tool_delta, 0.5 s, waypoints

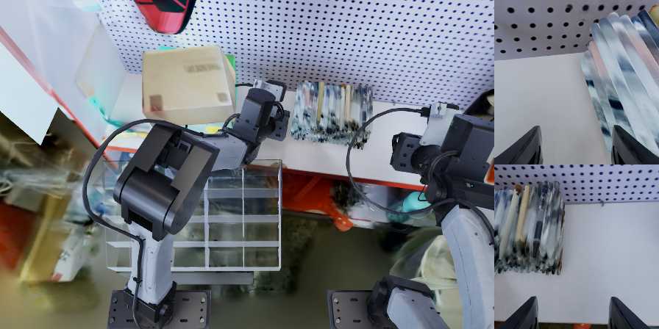R 317 624 340, 2 65 76, 99 11 -13, 47. L 66 741 489, 42 56 71, 90 -18 -39, 47. Camera 798, -1 91 42, 100 2 0

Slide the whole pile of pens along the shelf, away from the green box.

R501501501499501500499 L504497511500501501499
